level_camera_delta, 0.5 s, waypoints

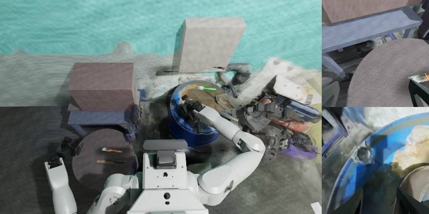R 222 1299 754, -39 75 54, 79 -3 61, 43. L -564 1245 411, 27 57 77, 94 0 -33, 89. Camera 1438, 2 87 50, 100 -2 0

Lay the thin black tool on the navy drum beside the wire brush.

R675493628498520501501 L500500500500500500500
